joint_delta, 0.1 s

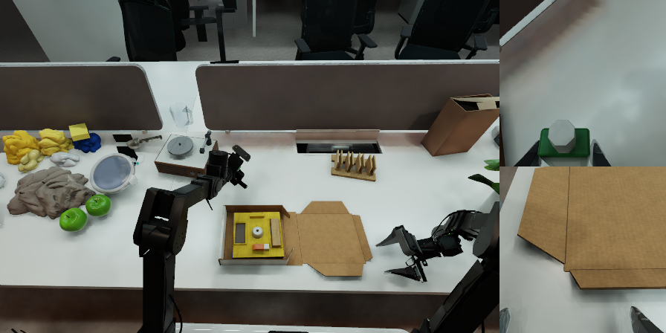R joints -33 121 66 -74 -45 -139, 257 -320 29, -1 84 -55, 100 1 -1, 79. L joints -13 122 82 8 4 31, 571 159 83, 78 -26 -57, -52 -76 -38, 30. Camera -66 76 819, 66 3 -75, 2 -100 -2

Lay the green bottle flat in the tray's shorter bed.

R500500500500500500501 L497463465476516617471
